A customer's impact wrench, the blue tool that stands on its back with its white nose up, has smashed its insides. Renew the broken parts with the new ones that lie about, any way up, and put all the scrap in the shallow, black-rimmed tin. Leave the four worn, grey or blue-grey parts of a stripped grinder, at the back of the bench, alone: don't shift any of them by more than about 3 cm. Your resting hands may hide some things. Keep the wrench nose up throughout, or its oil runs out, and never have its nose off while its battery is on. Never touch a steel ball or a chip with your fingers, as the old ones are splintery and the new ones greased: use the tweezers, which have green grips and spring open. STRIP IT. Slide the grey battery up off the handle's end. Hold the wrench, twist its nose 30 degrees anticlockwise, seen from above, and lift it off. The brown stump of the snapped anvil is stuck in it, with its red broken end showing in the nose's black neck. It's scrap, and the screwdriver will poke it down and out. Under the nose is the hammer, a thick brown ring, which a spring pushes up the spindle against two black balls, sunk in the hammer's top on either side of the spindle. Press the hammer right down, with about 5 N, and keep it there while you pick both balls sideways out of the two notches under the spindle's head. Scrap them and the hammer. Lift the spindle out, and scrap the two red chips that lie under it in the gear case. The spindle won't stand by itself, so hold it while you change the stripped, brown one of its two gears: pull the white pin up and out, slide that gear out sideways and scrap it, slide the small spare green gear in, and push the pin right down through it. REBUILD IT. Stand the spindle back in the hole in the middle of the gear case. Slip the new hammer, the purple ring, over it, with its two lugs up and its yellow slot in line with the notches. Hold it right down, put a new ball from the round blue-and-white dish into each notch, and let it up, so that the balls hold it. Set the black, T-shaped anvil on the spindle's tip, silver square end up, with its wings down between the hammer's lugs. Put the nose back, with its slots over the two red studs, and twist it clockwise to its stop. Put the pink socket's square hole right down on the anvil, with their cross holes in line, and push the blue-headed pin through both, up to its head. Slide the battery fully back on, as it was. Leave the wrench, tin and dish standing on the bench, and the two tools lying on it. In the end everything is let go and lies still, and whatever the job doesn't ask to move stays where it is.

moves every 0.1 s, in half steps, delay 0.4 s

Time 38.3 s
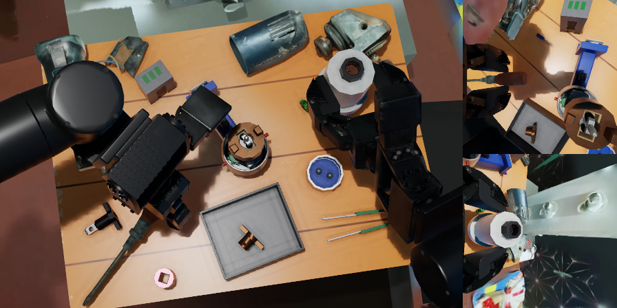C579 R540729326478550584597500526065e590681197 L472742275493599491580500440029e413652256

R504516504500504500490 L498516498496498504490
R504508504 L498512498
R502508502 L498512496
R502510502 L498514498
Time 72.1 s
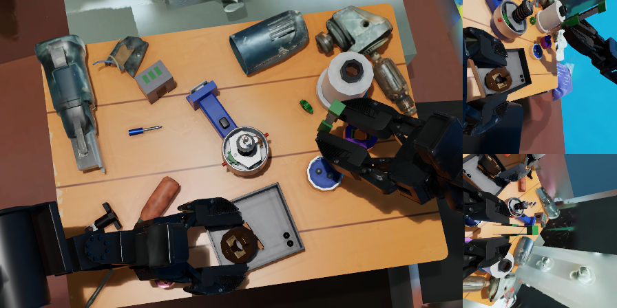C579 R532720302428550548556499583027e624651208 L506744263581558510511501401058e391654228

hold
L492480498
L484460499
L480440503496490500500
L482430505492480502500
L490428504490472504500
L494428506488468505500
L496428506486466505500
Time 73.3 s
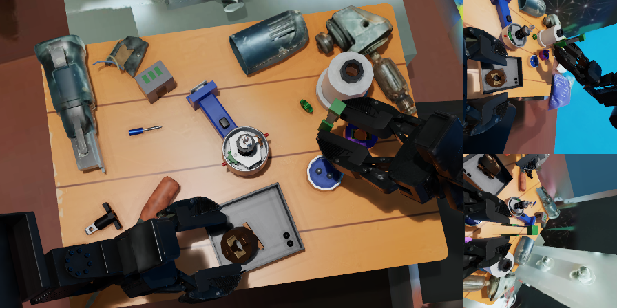C579 R533720303429551548556499583027e624651208 L501726262575562521533492406058e383643224

L501430516486466507500
L503430520486466505491e513516517
L507428520488468505491e519522521
L507432522488466505487
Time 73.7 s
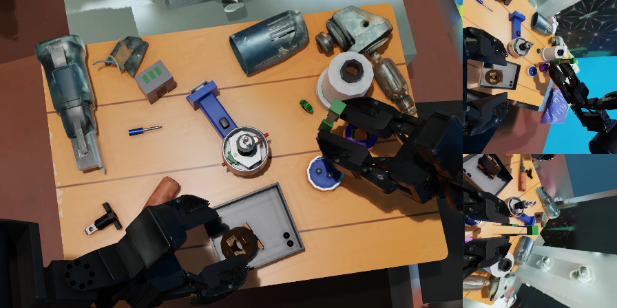C579 R533720303429551549556499583027e624651208 L500713264565568533556485419058e381639225

L509432524488466503491
L509434530488466503490
L509436532486466505494
L512438538486466505490
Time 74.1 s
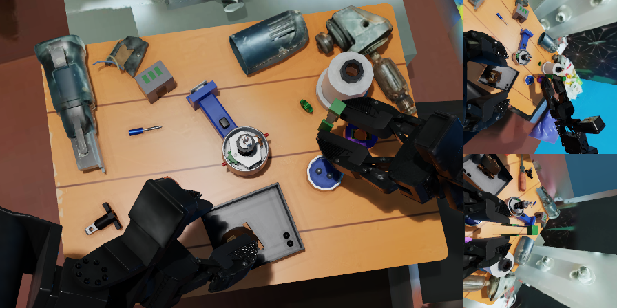C579 R532720303429551549556499583027e624651208 L500700267552575541576481437051e384642229

L514442545488466503492
L516456553488466503491
L519466557486466505494
L515496559488466509490e540394598
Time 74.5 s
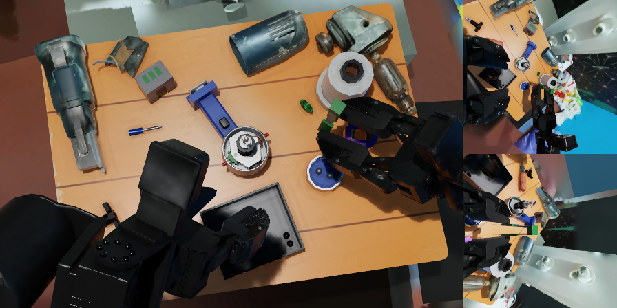C579 R532720303429550549556499583027e624651208 L500688272538582544590480461041e393646239

L511516562490466510492
L506542548486466509494
L506552538486464507500
L501562526486464509500e554474540
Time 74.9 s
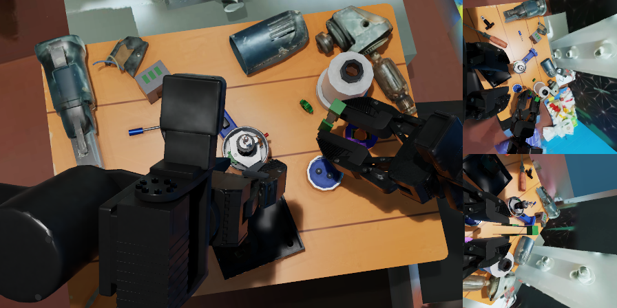C579 R532720303429550549556499583027e624651208 L504680282525587543597479487031e403642255

L501564520486466509500e556480536
L499566516486466509500
L499566512486464507500
L500542504490478504500
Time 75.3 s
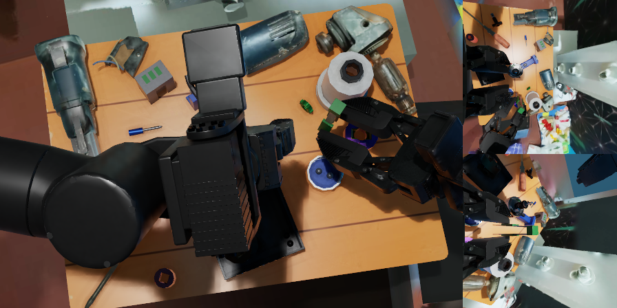C579 R532720303429550549556499583027e624651208 L505688291510592539598484514025e413632266

L498538500490482504500e531492513
L498540504490480504500e533492513
L496540506492480504500
L498524504496486502500
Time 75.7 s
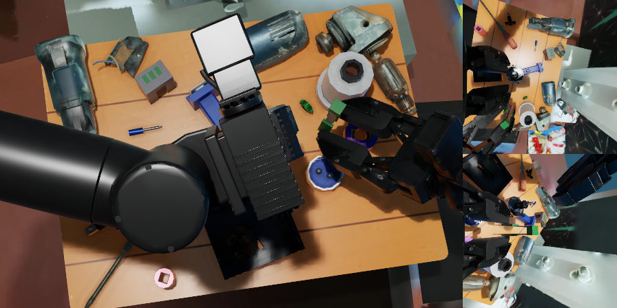C579 R532720303429550549556499583027e624651208 L506699295498595532593490536025e423632271

L498522498494488502500e522488509
L498522498494490502500e525480511
L496518504496490504500
L498516504498490502500
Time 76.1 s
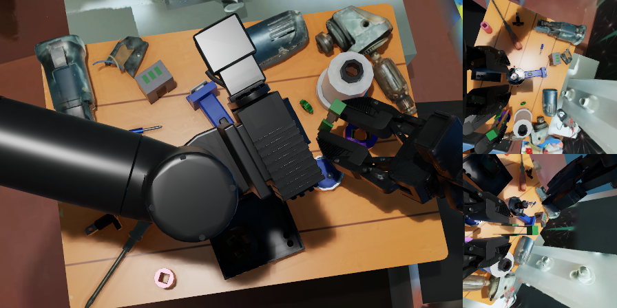C579 R532720303429550549556499583027e624651208 L505707295492596525587495549025e429631273

L500514502498492502500
L498516498496494502500e518478509
L498516498496492502500e521472511
L494510504498492502500
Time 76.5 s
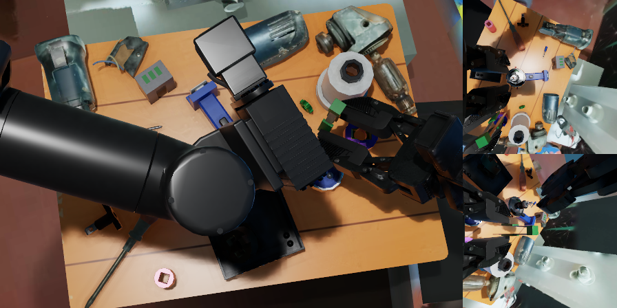C579 R532720303429550549556499583027e624651208 L505711295489597521584498555025e433629274

L498506504
hold
Le504492502
Le504490502
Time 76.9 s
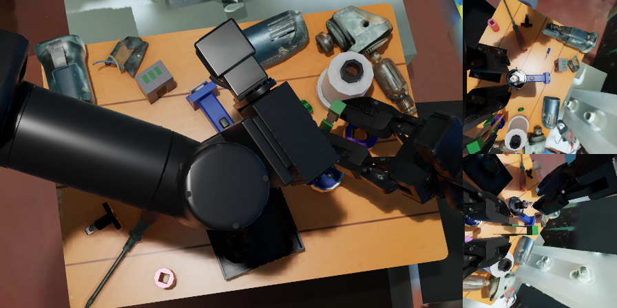C579 R532720303429550549556499583027e624651208 L505714295487597519581500559025e436627275

hold
hold
hold
L498516500500504500500
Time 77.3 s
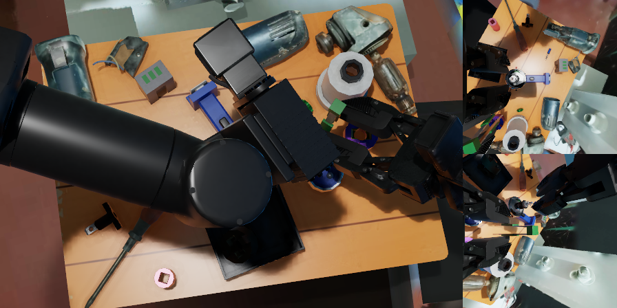C579 R532720303429550549556499583027e624651208 L505715295486597518580500560025e436627276

L498528502500506500500
L494532502500506500500
L494528502
L496520500500502500500
L498516500
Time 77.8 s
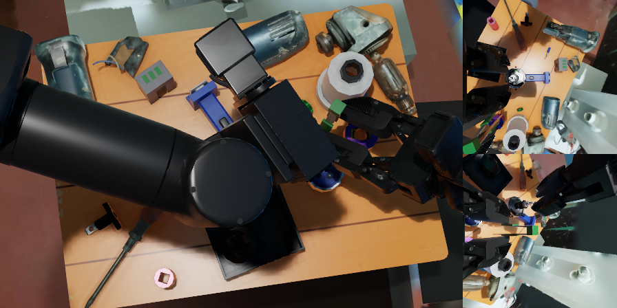C579 R532720303429550549556499583027e624651208 L505716296487597519581500559025e437627276

L498514502
L496516502
L498516500
L498516500
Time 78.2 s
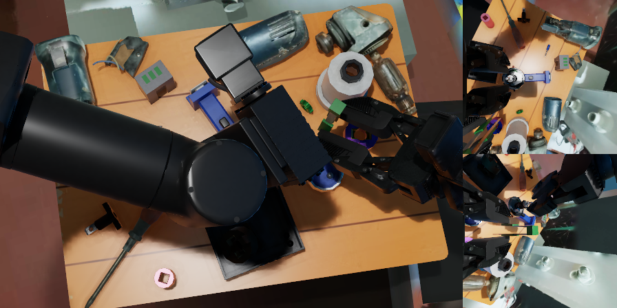C579 R532720303429550549556499583027e624651208 L505720296488597519582499557025e436629275

L498512500
L498508500500500500475
L500504500500500500475
L500502500500500500483
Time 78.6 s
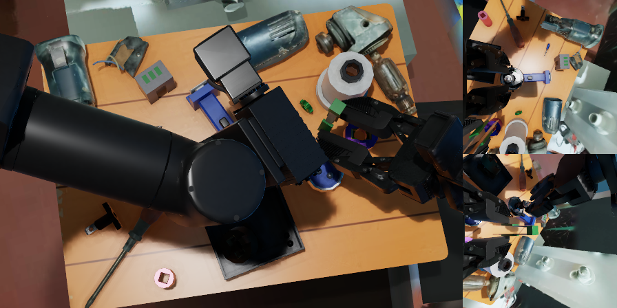C579 R532720303429550549556499583027e624651208 L504723296488597519582499557025e436630275

L500502500500500500494
L500502500500500500494
L500502500500500500494
hold
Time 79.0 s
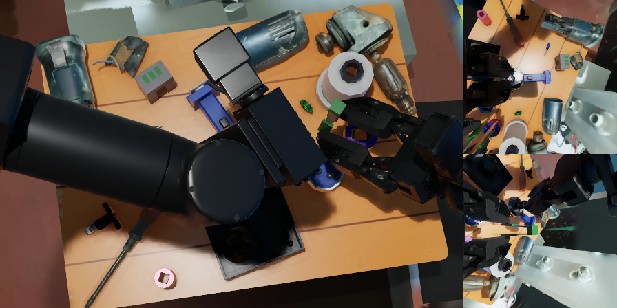C579 R532720303429550549556499583027e624651208 L504724297488597519583499556007e436630275

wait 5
L500490500
L500478500
L500448500500502500494
L500426502500504498494
L496440506506520492493
L490464506507532488493
L478484499506536490493
L476488499505536488493
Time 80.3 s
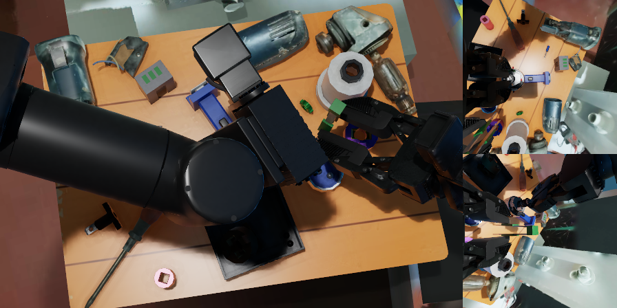C579 R532720303429550549556499583027e624651208 L504720296487597519583500556007e435628275

L476492499505536488493
L474494501505534488493
L474496499503534488493
L472496499503536486493
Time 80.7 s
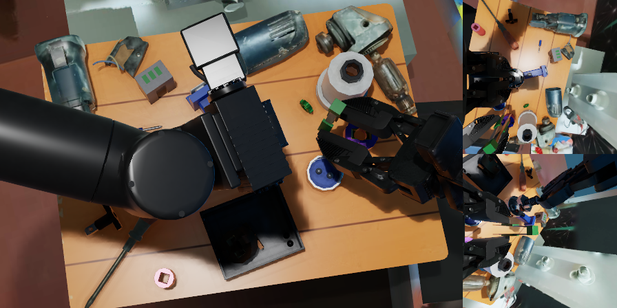C579 R532720303429550549556499583027e624651208 L502712296500597524593491536007e423621273

L472496501501536486493
L470498503501534488493
L472500503501534488493e459496468
L472500501499534488493e465498472
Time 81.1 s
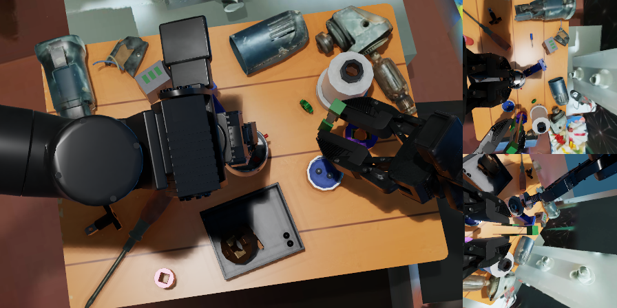C579 R532720303429550549556499583027e624651208 L498712295516596524598481510007e409617267

L474500503497534486493
L476500503497534486493
L472502505497534488493
L474504501496536490493
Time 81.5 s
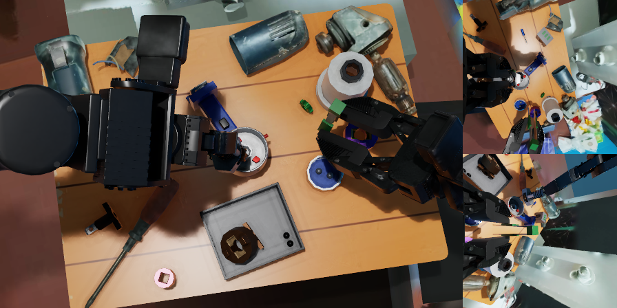C579 R532720303429550549556499583027e624651208 L493712293531593517594472484007e400614261

L474504501496536490493
L476504501495534488493e510504508
L476504501494534490493e513508511
L480506499494534490493
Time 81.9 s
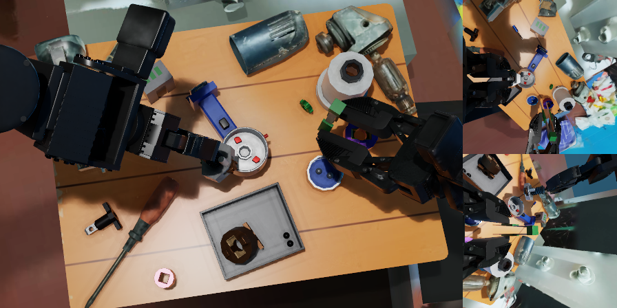C579 R532720303429550549556499583027e624651208 L489713292544590504584461461007e397613259

L490502502496520494493
L488504501496518496493
L490504496494522494493
L488506497496522496493
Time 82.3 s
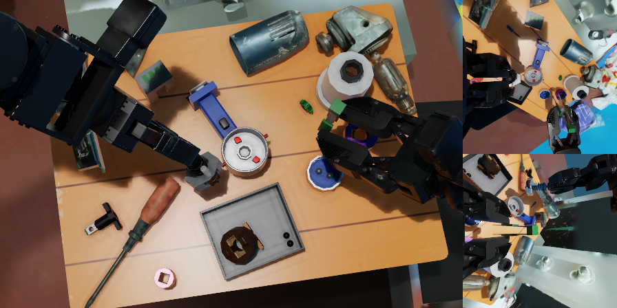C579 R532720303429550549556499583027e624651208 L484714291550586488568453443007e399613261

L494504498498512498493
L496504498496512496493
L494506496494516496493
L490508494496518496493
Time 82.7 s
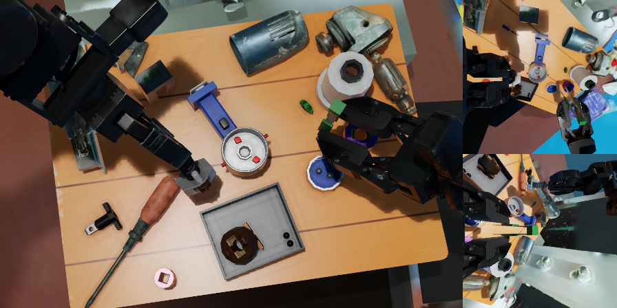C579 R532720303429550549556499583027e624651208 L481715290550583477556448436007e403614263

L492506494496518496493
L496504498498510498493
hold
hold
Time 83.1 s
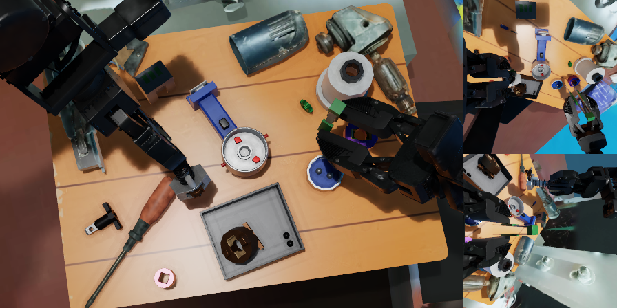C579 R532720303429550549556499583027e624651208 L480716289550581468547444432007e406614265

hold
R472480489
R443460478
R421460471
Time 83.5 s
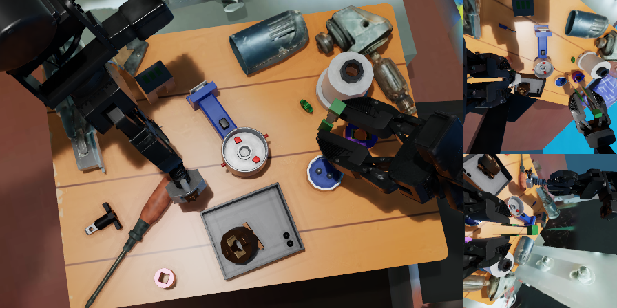C579 R532720303429550549556499583027e624651208 L479717289548580464543443430007e408614267

R423476473
R435488473
R447496478
R455504484
R463508486
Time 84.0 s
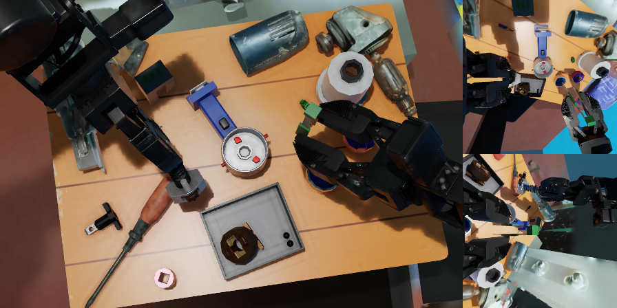C579 R522714299429551549556499583027e623652209 L479717289549580464543443430007e408614267

R473510489500500502493
R482514491500500502493
R486516493498500500494
R492514494
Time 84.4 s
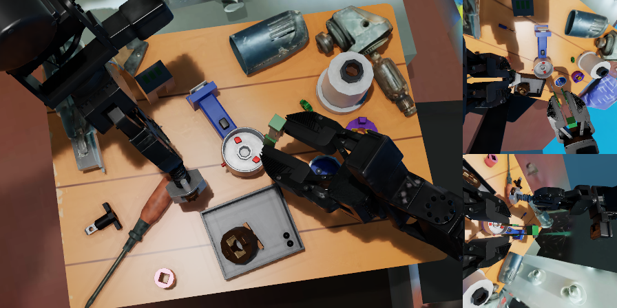C579 R513714296429551549556499583027e620656210 L479717289549580464543443430007e408614267

R496512498e492512492
R500516500
R500518498
R500516500
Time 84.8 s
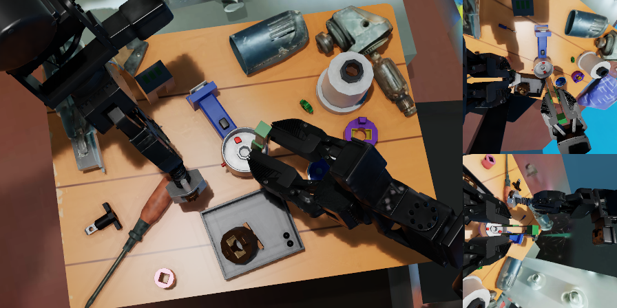C579 R509716294428550549556499583023e617659210 L479717289549580464543443430007e408614267

R498512498
R500508496
R500504496
R498504498
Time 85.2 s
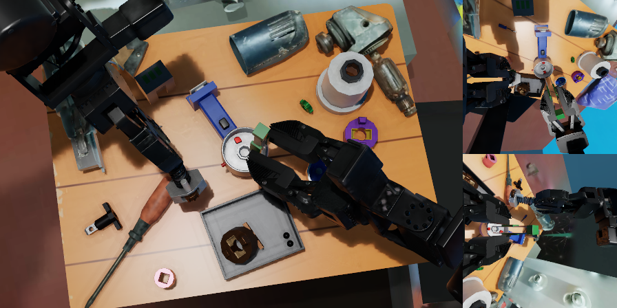C579 R509718295429550549556499583022e616661209 L479717289549580464543443430007e408614267

R500504498
hold
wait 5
R500512498
R500524496
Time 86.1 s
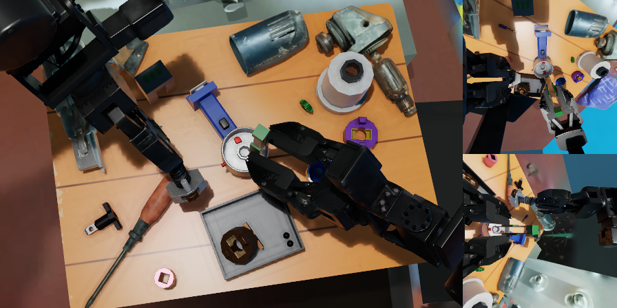C579 R509720294429550549556499583022e616661209 L479717289549580464543443430007e408614267

R500532496
R500534498
R500526500
R500520498
R500508500500500502485
R500502500500500502485
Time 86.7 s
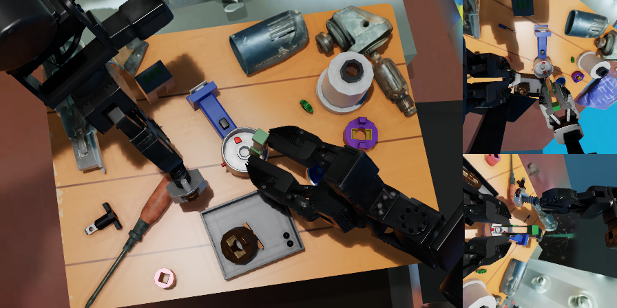C579 R509724294429550549556499583022e615662208 L479717289549580464543443430007e408614267

R500500500500500500489
R500500500500500500489
R500500502500500500489
R500488502
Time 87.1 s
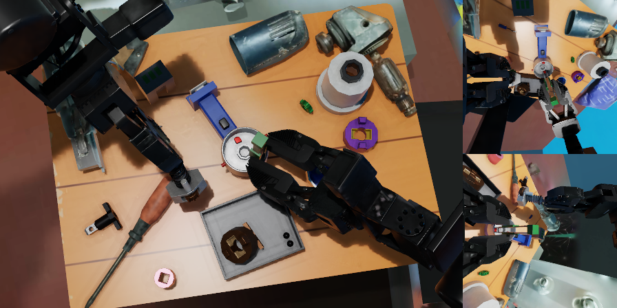C579 R509727294428550549556500583019e614663208 L479717289549580464543443430007e408614267

R500476500
R500452502
R498436504
R498454506
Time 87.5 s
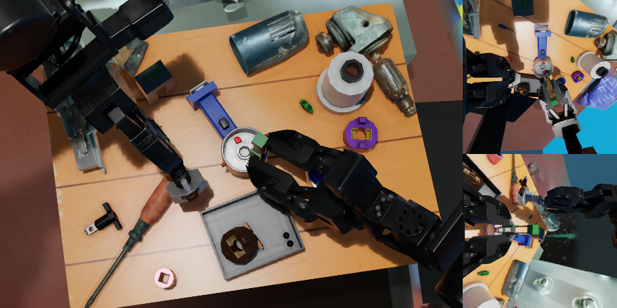C579 R509727294428550549556500583019e614664208 L479717289549580464543443430007e408614267

R498480504
hold
hold
R511490473
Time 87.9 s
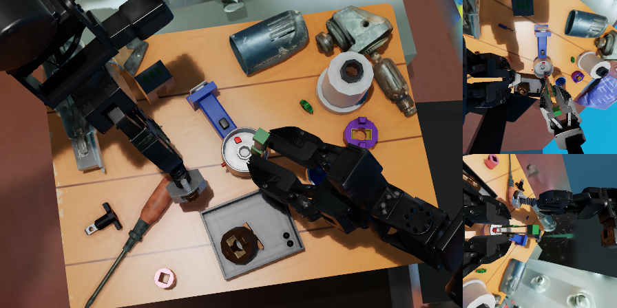C579 R509719293428550548556500583019e616661208 L479717289549580464543443430007e408614267

R520482447
R518482443
R514510451
R514536457
R516550457
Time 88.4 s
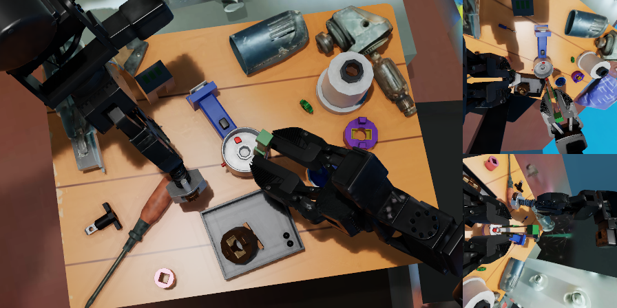C579 R511717291429550549556499583019e618659207 L479717289549580464543443430007e408614267

R511532473
R506528490
R502530498
R502536496
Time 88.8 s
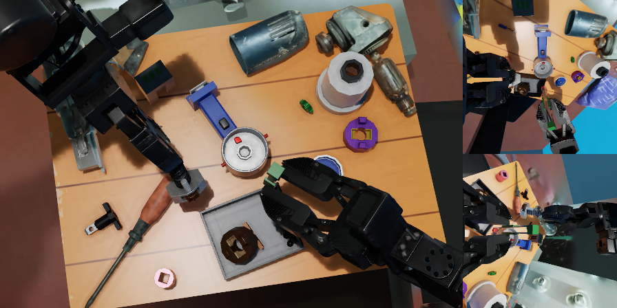C579 R514720281428549549556499583019e622655201 L479717289549580464543443430007e408614267

R500522496
R500516498
R498514498
R500518498
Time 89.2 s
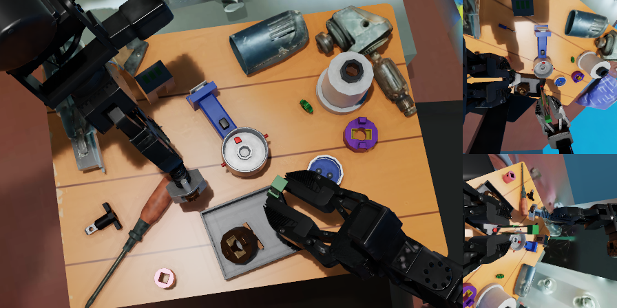C579 R515726279428550549556499583019e622656200 L479717289549580464543443430007e408614267

R500516498
R500516498
R498516498
R500514498
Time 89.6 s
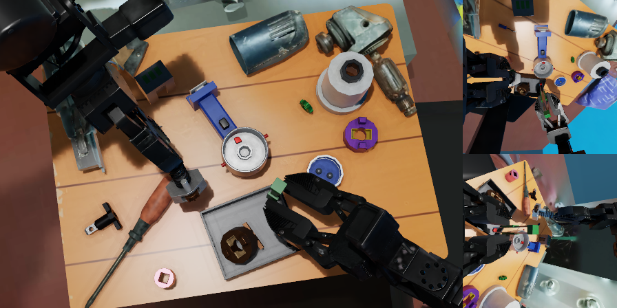C579 R515729279428550549556499583019e620657199 L479717289549580464543443430007e408614267

R500508498500500500514
R500504498500500500507
R498502498500500500505
hold
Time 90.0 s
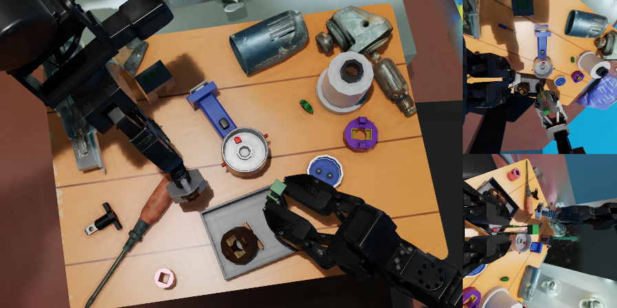C579 R515732279428550549556500583019e619658199 L479717289549580464543443430007e408614267

hold
hold
hold
hold
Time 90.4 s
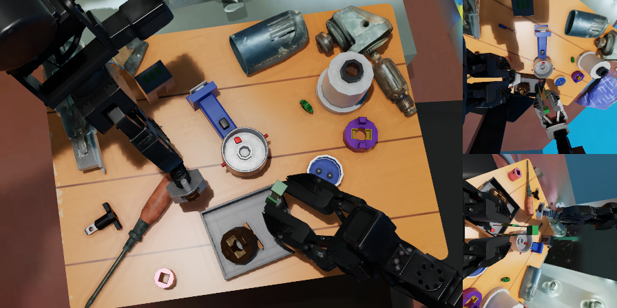C579 R515732279428550549556500583026e619659199 L479717289549580464543443430007e408614267

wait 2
R500480500
R500460500
R489436521502512500500
R478426541502524500500
R462432550502526502500
R460448556502526502500
R468464547502522502500
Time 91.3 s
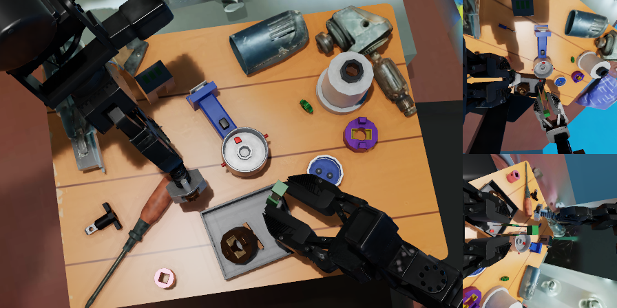C579 R515729279430551550558500582026e620658199 L479717289549580464543443430007e408614267

R470472547502520502500
R472480547500520500500
R474482545500520500500e444544510
R485488533502514500500e458532504
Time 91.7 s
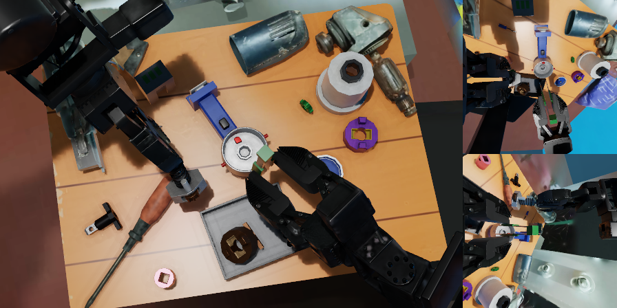C579 R509718289441551563572499569026e615663202 L479717289549580464543443430007e408614267

R489502523500510500494
R493514520500510500494
R491512518500510500495
R493508512500508500500
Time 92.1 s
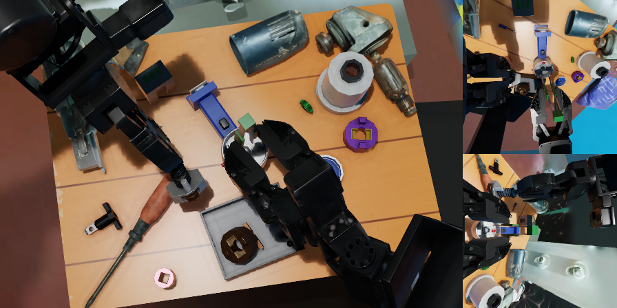C579 R504714297450550570581499559026e605671205 L479717289549580464543443430007e408614267

R496510506
R500512502
R500514500
R498514498
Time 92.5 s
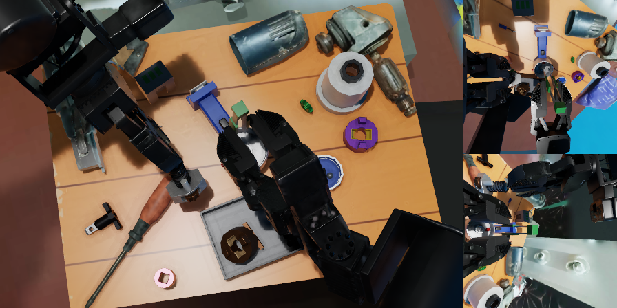C579 R502716301455550574585499553023e600675205 L479717289549580464543443430007e408614267

R500514500
R500508500
hold
hold
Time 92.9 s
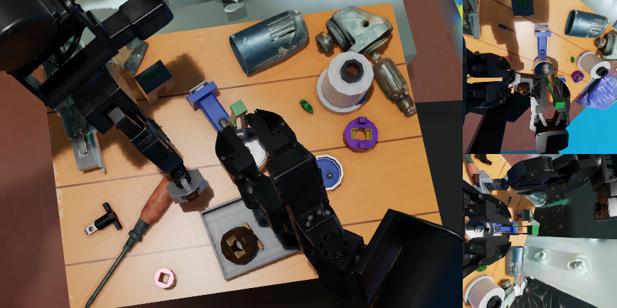C579 R502718302456550575586499552023e598676205 L479717289549580464543443430007e408614267

hold
R498512498
R498524496
R500534496
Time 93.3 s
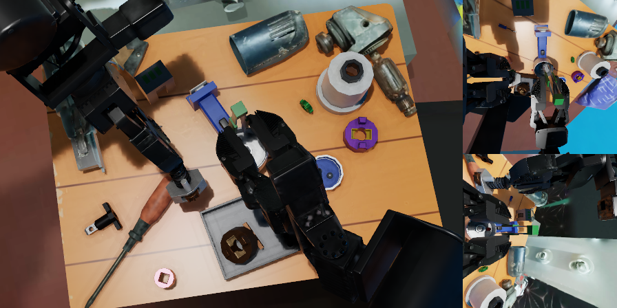C579 R502719302456550575586499552023e598676204 L479717289549580464543443430007e408614267

R502536498
R502528500
R500522498
R500510500500500500485
R500504498500500500485
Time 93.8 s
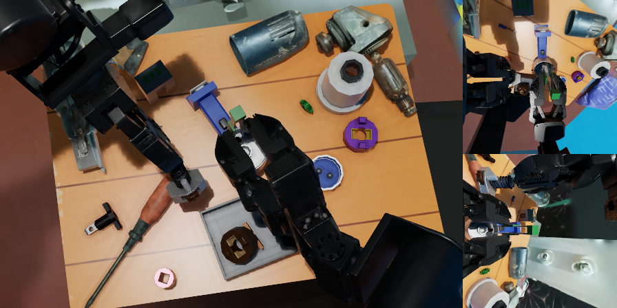C579 R502724302455549575586499552023e598676204 L479717289549580464543443430007e408614267

R500500500500500500488
R500500500500500500489
R500500500500500500489
R500500500500500500489
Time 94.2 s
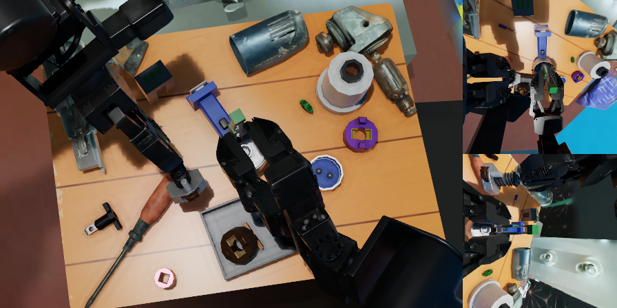C579 R502727302455550575586499552019e597677203 L479717289549580464543443430007e408614267

R500488500
R500476500
R502452502
R502438504
R500454506
R500478506
